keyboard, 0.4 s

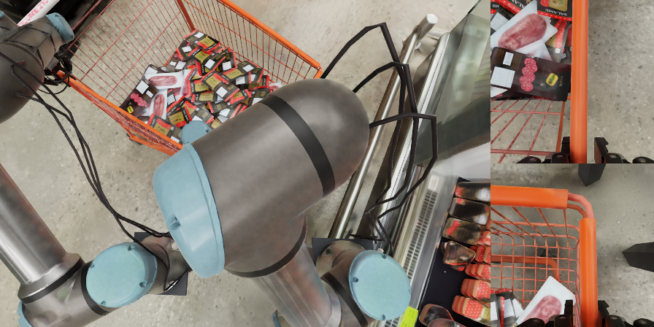R -136 901 224, 3 100 -3, -52 -1 -85, 25. L -718 872 571, 7 100 -4, -52 1 -85, 26. Camera 1616, -4 97 26, 100 5 0

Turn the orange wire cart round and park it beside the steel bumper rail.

R> d45 w8 q3 L> d26 s29 q4 x1
